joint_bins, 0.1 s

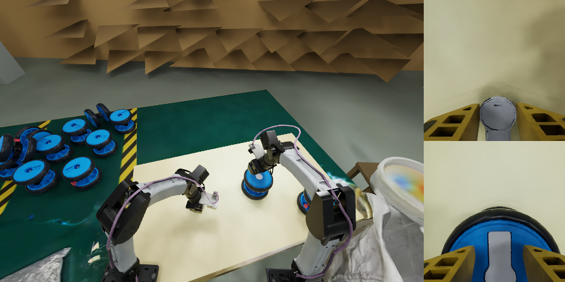R joints 14 107 92 -55 -6 -13, 414 -190 146, 31 19 -93, 47 -88 -2, 42. L joints -36 107 67 -40 14 63, 269 63 34, -1 -29 -96, -98 17 -4, 31. Camera -71 19 842, 68 1 -73, 3 -100 2

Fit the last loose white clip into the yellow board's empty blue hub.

127 126 130 130 114 141 114 132 113 113 154 142 127 76
